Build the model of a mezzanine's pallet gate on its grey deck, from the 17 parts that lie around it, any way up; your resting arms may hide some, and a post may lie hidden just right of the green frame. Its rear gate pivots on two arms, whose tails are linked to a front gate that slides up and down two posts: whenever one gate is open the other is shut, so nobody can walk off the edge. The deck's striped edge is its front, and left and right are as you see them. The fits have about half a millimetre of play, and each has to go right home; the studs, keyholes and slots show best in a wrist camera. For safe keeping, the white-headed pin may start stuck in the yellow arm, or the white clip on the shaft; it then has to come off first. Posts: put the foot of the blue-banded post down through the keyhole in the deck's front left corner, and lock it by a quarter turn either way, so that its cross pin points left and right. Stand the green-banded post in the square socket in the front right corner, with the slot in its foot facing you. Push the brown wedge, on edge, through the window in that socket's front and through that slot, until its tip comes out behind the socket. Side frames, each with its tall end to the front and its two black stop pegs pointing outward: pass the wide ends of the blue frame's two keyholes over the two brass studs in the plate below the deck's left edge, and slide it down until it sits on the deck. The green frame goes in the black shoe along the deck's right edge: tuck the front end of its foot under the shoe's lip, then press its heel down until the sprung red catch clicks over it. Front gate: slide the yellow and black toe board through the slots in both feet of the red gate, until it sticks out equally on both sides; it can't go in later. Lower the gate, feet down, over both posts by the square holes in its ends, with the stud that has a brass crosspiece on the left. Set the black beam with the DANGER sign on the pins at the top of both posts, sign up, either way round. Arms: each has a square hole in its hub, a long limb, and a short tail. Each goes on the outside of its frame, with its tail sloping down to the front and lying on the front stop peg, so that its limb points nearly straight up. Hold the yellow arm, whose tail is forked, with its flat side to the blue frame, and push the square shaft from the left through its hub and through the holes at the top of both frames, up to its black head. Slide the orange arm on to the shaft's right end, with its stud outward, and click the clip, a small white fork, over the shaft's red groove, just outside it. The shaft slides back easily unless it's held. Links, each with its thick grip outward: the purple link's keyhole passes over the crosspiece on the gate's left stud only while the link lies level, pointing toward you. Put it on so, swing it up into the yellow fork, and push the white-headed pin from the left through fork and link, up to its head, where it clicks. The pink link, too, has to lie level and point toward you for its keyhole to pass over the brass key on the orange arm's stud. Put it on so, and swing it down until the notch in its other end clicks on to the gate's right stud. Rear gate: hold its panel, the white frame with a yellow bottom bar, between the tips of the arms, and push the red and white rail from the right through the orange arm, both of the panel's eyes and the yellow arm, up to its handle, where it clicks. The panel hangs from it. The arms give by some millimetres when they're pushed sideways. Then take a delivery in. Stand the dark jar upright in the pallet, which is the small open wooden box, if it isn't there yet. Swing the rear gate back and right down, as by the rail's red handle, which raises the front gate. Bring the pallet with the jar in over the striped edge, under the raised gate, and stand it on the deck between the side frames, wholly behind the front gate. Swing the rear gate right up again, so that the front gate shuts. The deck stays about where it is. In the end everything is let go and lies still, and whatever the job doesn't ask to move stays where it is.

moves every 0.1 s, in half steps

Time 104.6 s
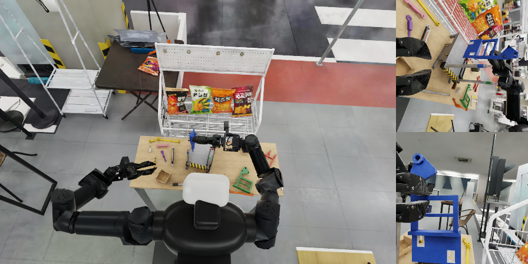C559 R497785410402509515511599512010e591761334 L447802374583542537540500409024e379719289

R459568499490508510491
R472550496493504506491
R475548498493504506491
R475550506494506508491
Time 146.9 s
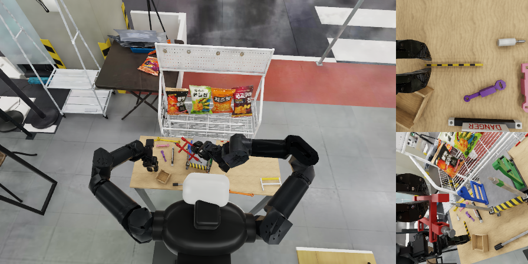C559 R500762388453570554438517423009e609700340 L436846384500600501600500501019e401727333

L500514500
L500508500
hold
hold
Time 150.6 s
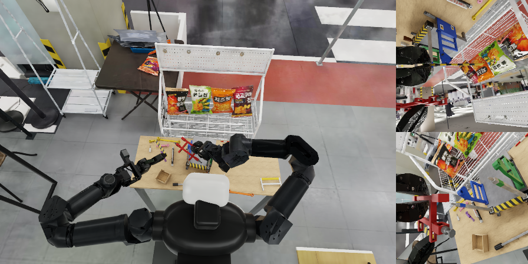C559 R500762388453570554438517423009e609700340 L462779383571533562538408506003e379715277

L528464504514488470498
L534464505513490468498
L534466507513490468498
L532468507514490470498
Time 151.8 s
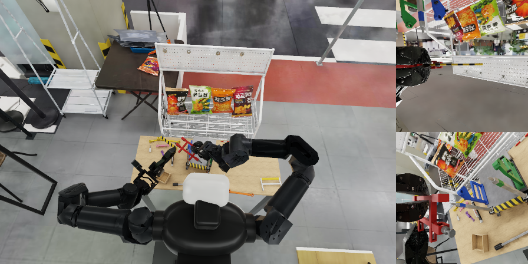C559 R500762388453570554438517423009e609700340 L476763386562485577492401486003e380722296

L517498494501500496498
L513496495e506500525
L509498496e504496519
L504496501
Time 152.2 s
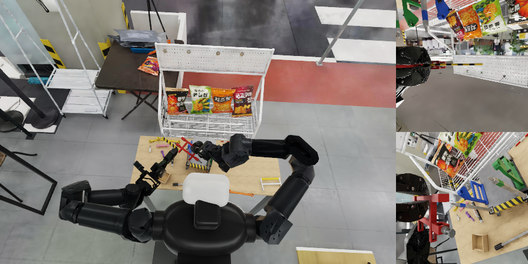C559 R500762388453570554438517423009e609700340 L478763385561483577491401486003e381722299

L500496502
hold
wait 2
L502500498500500498498
L501502494497500497498
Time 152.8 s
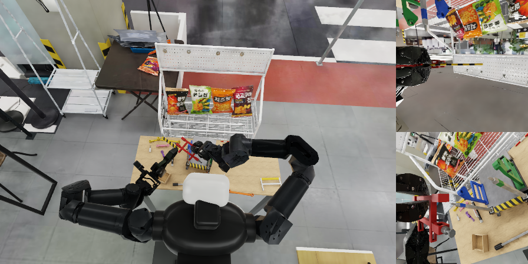C559 R500762388453570554438517423009e609700340 L478763385561483577490401486003e381722299

L503502493
L501500496
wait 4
L503502497
L505504497500498502498
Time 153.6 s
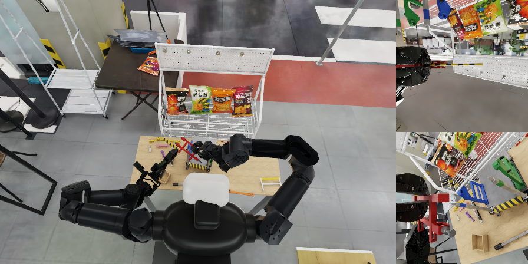C559 R500762388453570554438517423009e609700340 L479763384561483578490401487003e381722299

L505504497
L505500497
L503500497
L503500497
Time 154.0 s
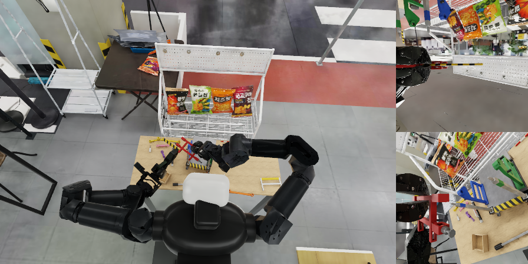C559 R500762388453570554438517423009e609700340 L479763384560484578490401487003e381722300

L505500497
L505498497
L509498494
L512500491
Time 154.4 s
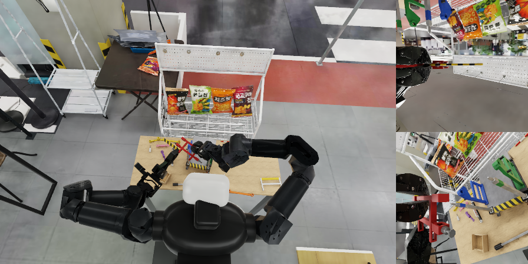C559 R500762388453570553439517423009e609700340 L480763383560484578491401487003e382722301

L514500491
L516500488
L519498485
L500500500500500500498
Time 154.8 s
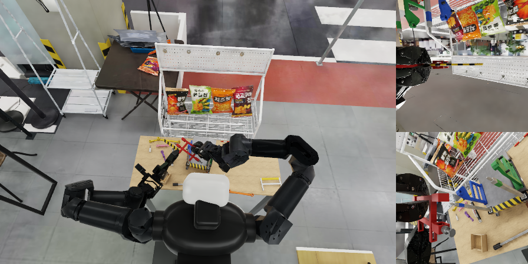C559 R500762388453571553439517423009e609700340 L480764383559484579492401486003e382723302

L500500500
R498496502
R498498500
hold
L500500502
L497500505
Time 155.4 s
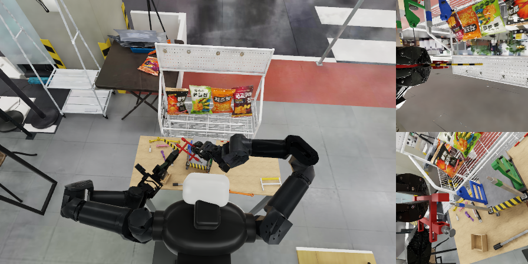C559 R500762388453570553439517423009e609700340 L480763383559484579491401486003e382723301

L499498504
L501500504500504498498
hold
hold
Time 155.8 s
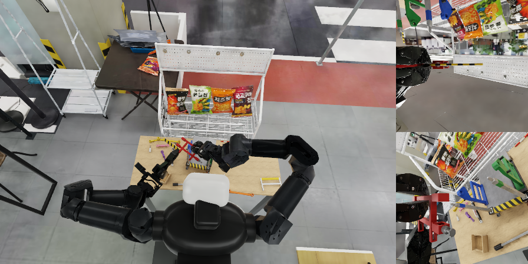C559 R500762388453570554438518423009e609700340 L480763383560483578490401487003e382723301

L500500500
L502500500
L503500497
L505500497
L511502493
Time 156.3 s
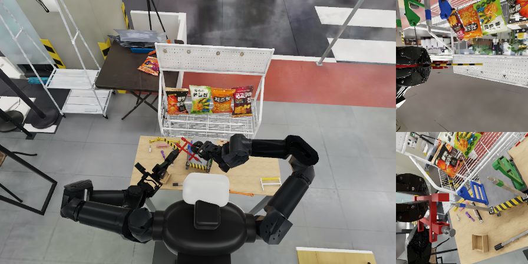C559 R500762388453570554438517423009e609700340 L480763383560483578490401486003e382723301

L516502488
L517502486
L519500485
R498496502 L500500500500500500498
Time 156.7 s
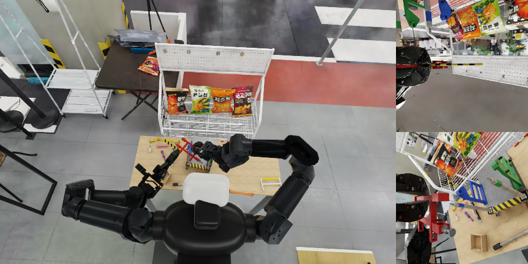C559 R500762388453570553439518423009e610700340 L481764383559484579491401486003e382723302

R497496503 L500500500
R497496503
R498496502
R498496502
R498496502 L500500500
R498496502 L497500503
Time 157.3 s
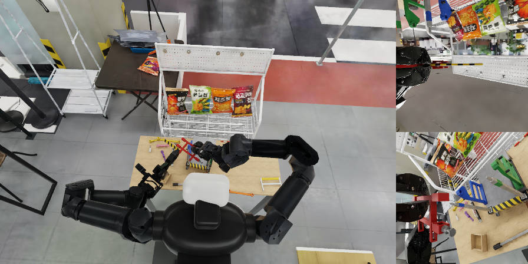C559 R500762388453570553439517423009e610700340 L481764383559483579491401486003e382723302

R498496502 L498498502
R498498502 L498496502499502496498
hold
hold
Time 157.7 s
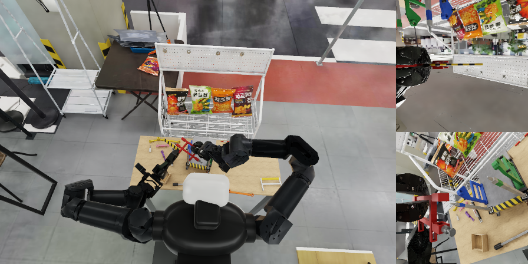C559 R500762388453570553438517423009e610700340 L480763383560483578489401487003e382723302

L502500500
L503500497
L503500497
L505500495
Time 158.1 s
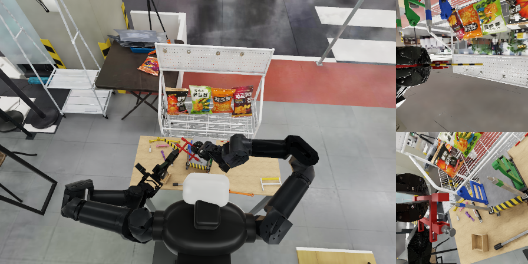C559 R500762388453570553439517423009e609700340 L480763383559483579489402486003e382723302

L510500491
L516500488
L517500486
L521498483
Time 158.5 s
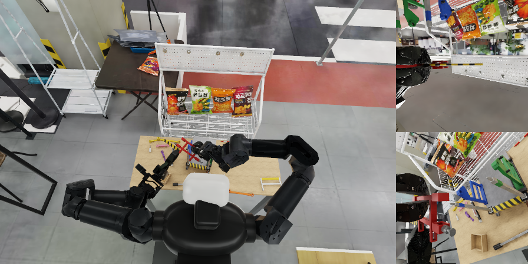C559 R500762388453570553439517423009e609700340 L480764383558483580490401486003e382724303

L524498480
L500500500500500500498
R498496500 L500500500
R498496500
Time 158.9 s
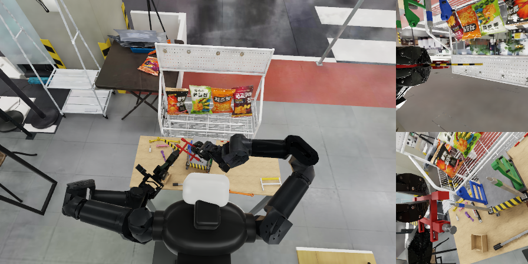C559 R500762388453570553439517423010e609700340 L481764382558483580491401486003e383724303

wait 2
L500500500
L497500503
L499500506500498498498
L504498509499498496498
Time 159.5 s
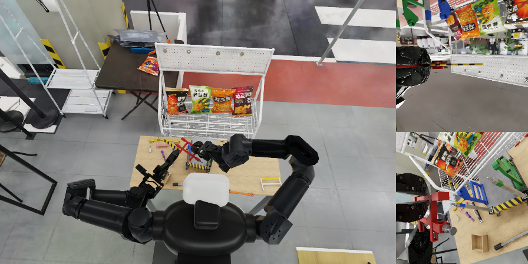C559 R500762388453570554438517423009e609700340 L481763383557482580490402486003e383724304

L505500505
hold
L503500497
L505500497
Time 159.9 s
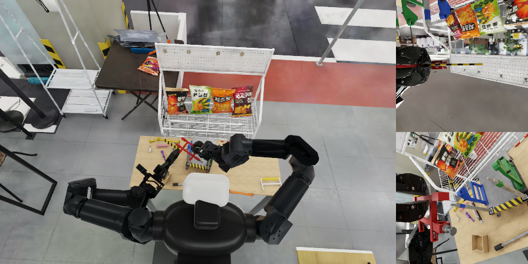C559 R500762388453570554438518423009e610700340 L481763384557482580489402486003e383724305

L507500496
L509500494
L514500491
L518500488
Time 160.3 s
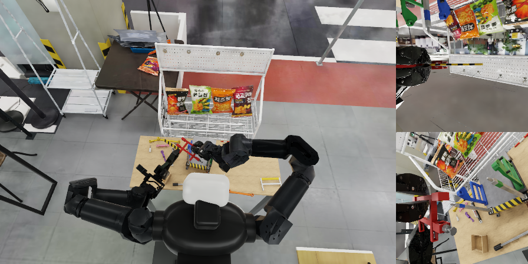C559 R500762388453570554438518423009e610700340 L481764384556482581490402485003e383725305

L519498485
L500500500500500500498
R496500499 L500500500
R496500501 L500498500
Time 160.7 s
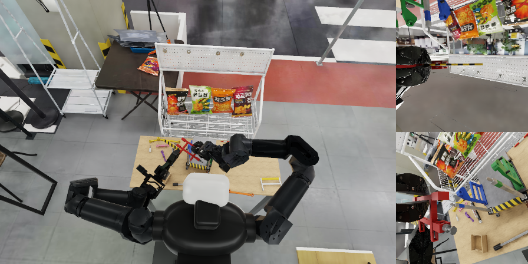C559 R500762388453570554438518423009e610700340 L481764383556482581490402485003e384725306

hold
hold
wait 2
L500500500
L498500502
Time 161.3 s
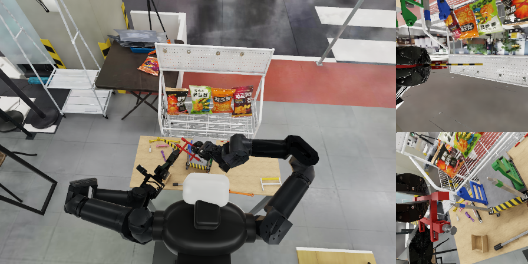C559 R500762388453570554438518423009e610700340 L481764383556482581490402485003e383725305

L498498502500504498498
L501498504502506498498
L501498504
hold
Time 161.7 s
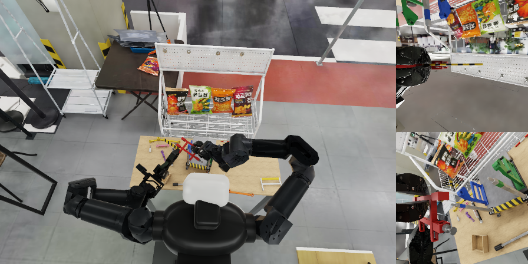C559 R500762388453570554438518423009e609700340 L481764384557481580489402485003e383724305

L504498499
L505498497
L505498497
L507498494
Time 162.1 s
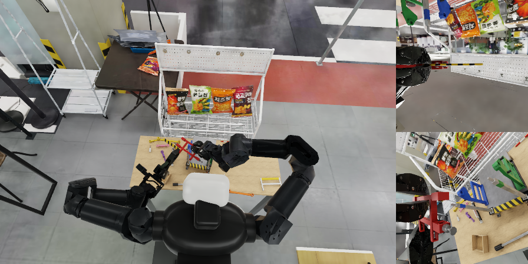C559 R500762388453570554438518423009e609700340 L481764384557481580489402485003e383724305

L512498491
L518498488
L520498487
L523498484
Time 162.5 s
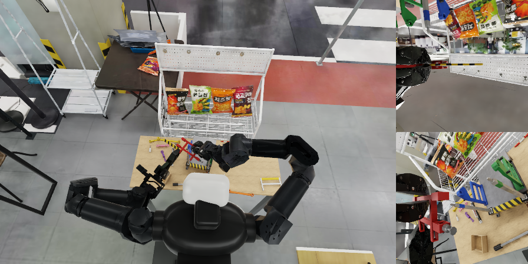C559 R500762388453570554438518423009e609700340 L481764384556482581491402484003e384725306

L500500500500500500498
R498498498 L500500500
R496498499
hold
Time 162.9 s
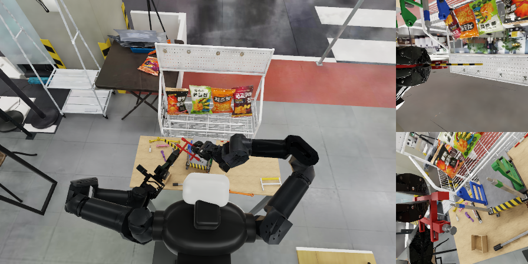C559 R500762388453570554438518423009e609700340 L481764383556482581491402484003e384725306

hold
L495500505
L486500511
L461502525
L439504539
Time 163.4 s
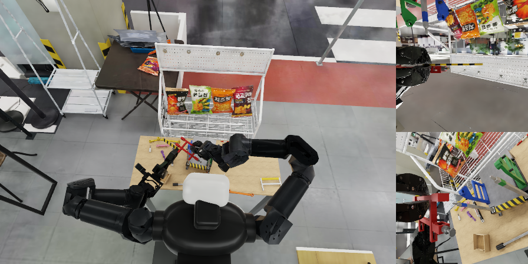C559 R499761388452569554438517423009e609700340 L479764385558482580489402486003e383724304

R506506499 L437500539
R506506499 L439496539502498500498
R506506499 L435498539
R506506499 L428498543
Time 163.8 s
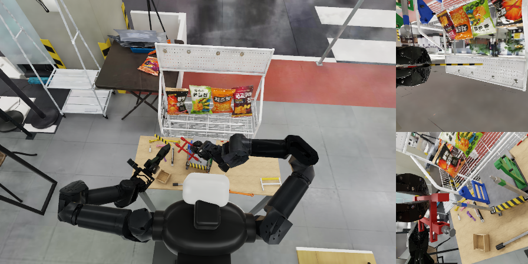C559 R499761388452570554439517423009e609700340 L466766392558482580488402486003e381721297

R506506499 L437496537504498499498
R506504501 L444496533
R506504501 L449496530
R504504501 L458496524
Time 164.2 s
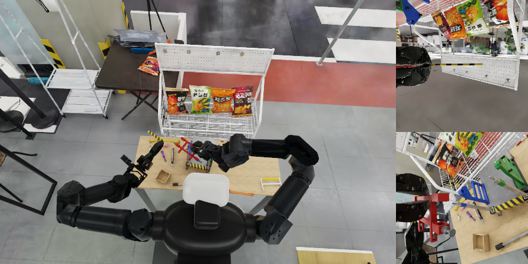C559 R499761388452570554439517423009e609700340 L457766398558481579488402486003e380720296

R502504502 L466496520
R502504502 L478494513
R504504499 L487494507526490535498
R504504499 L493494504553482570498
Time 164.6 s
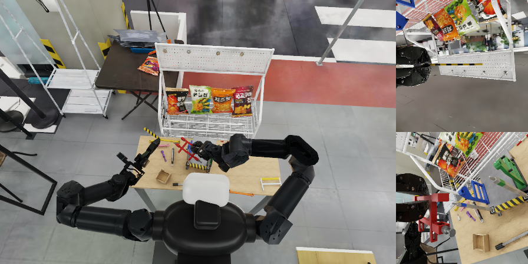C559 R499761388452570554439517423009e609700340 L453765400557481580499403477003e380720296

R502504500 L500498498559480581498
R502504502 L505504495558480581498
R502504502 L503504495558480581498
R502504500 L501508496558482583498
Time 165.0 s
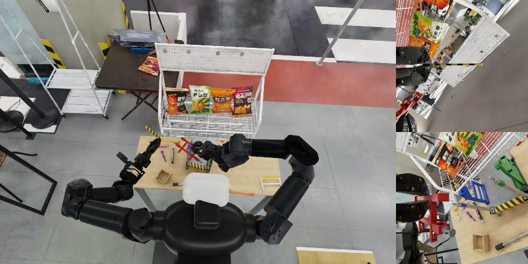C559 R499761388452570554439517423009e609700340 L454764400557480580562447443003e383724303

R502504500 L499508496558482583498
R502504500 L499506496561480587498
R502504500 L499500496566480592498
R502504500 L495494497577478601498
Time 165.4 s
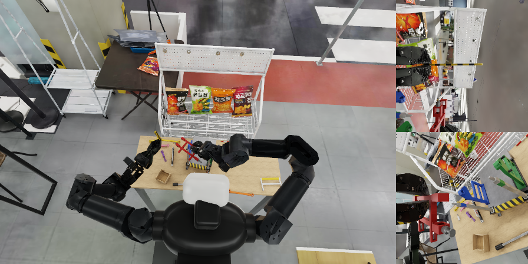C559 R499761388453570554438517423009e609700340 L456767399558483580581503442003e385725308

L490492500585474610498
L482484504593472618498
L479476507599472619498e477466444
L481464506598474613498e478472441
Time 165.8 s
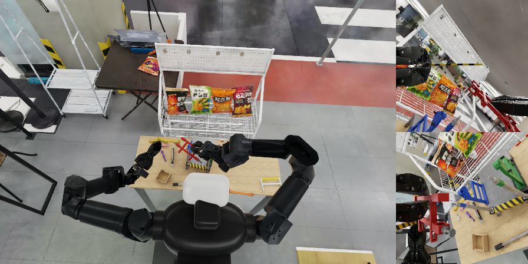C559 R499762388453570554439517423009e609700340 L455771399558485580558577473003e382721302

L491462504587478603498e484480446
L497470503575478596498
L507476505543488552498
L515484503513498513498
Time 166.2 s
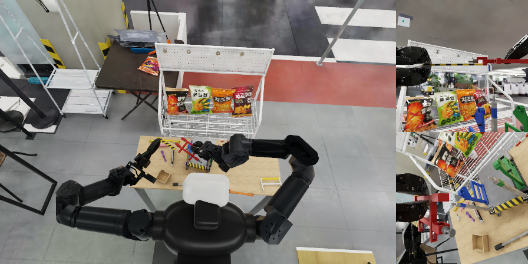C559 R499762388453570554438517423009e609700340 L454767400557482580512598514003e380719296

L513494505
L512496506
L510496500
L511496495
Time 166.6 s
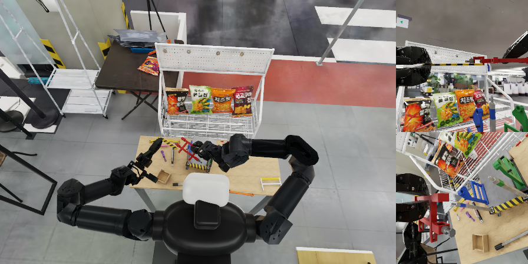C559 R499762388453570554439517423009e609700340 L457766401558481580512598514003e381719297

L509498494
L503500497
hold
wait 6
L509494494500504500498
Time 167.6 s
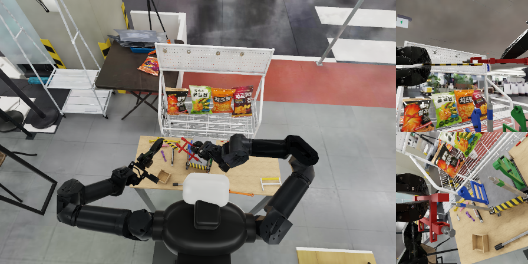C559 R499762388453570554439517423009e609700340 L458766400558482579512598514003e380719297

L516488488502508502498
L513488493502506502498
L504494499
L500496500
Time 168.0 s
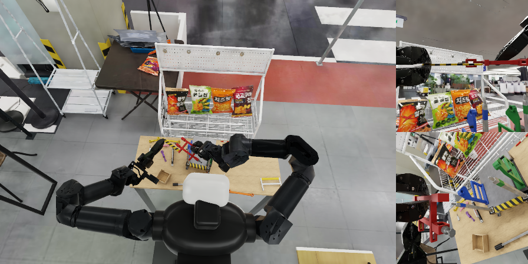C559 R499762388453570554439517423009e609700340 L460765398561482577511598514003e380719296

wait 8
L502498500
L502496500
hold
hold
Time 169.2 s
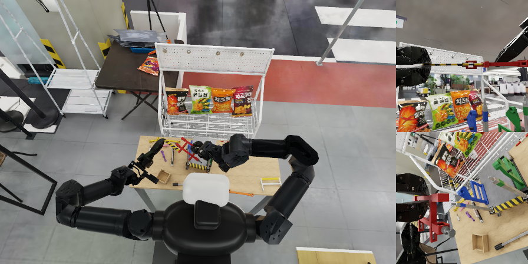C559 R499762388453570554439517423009e609700340 L460764398561481577511598515003e380719296

L504502499
L505502497
L507502496
L507502496
L511502493
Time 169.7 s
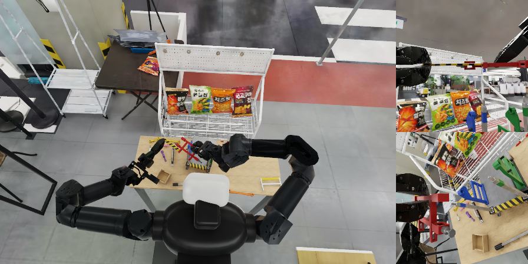C559 R499762388453570554439517423009e609700340 L461764398560481577511598515003e380719296

L512504489
L514504489
L517504486
L521502483
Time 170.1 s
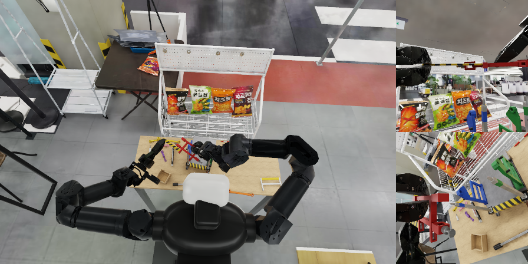C559 R500762388453570553439517423009e609700340 L461764398559481578510598516003e380719296

L500500500500500500498
R498496500 L500500500
R498496502
hold
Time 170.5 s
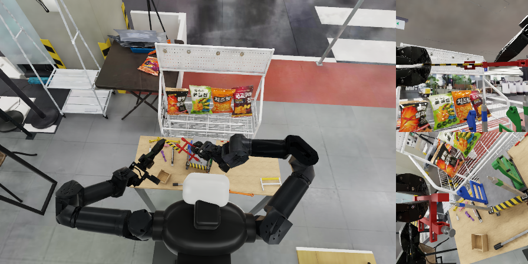C559 R500762388453570553439517423009e609700340 L461764398559481578510598515003e380719295

hold
L502500500
L500500500
L500504500496502499498
L500508500493504497498
L498504502
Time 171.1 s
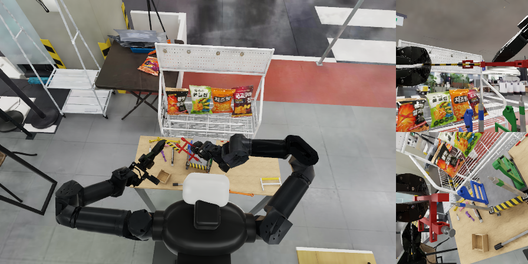C559 R499762388453570553439517423009e609700340 L461765397561483578512598513003e380719295

L497502505
L500500502
L502500500
L503500497
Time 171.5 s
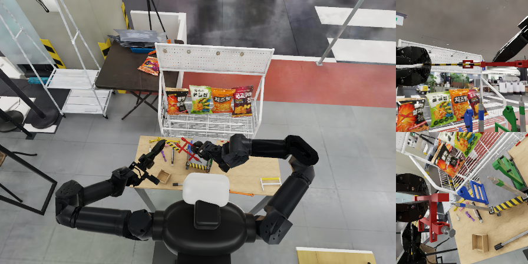C559 R499762388453570554439517423009e609700340 L461765397561483578512599512003e380719295

L503502497
L507502494
L510502491
L510502491
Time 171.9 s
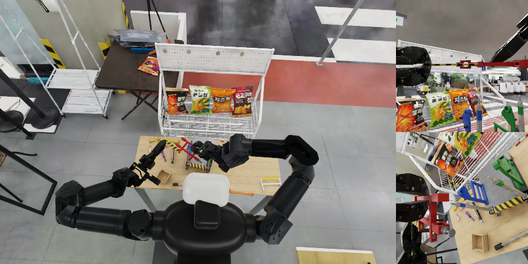C559 R499762388453570554439517423009e609700340 L463765396560483578512599513003e380719295

L510502491
L512502489
L510502490
L510502491
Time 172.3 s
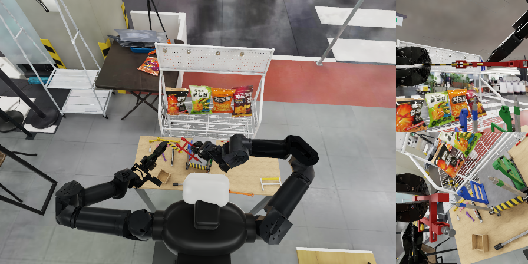C559 R499762388453570554439517423009e609700340 L464765395560483578512599513003e380719295

L512502491
L512502491
L512502489
L512502489
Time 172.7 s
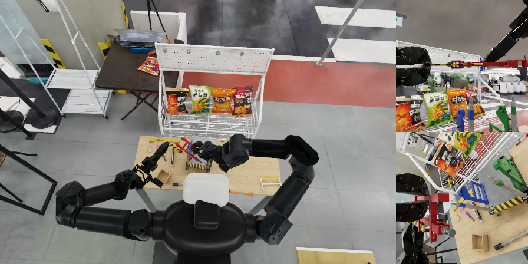C559 R499762388453570554439517423009e609700340 L466765394560483578512599513003e380719295

L510502491
L512502491
L514502489
L512502489
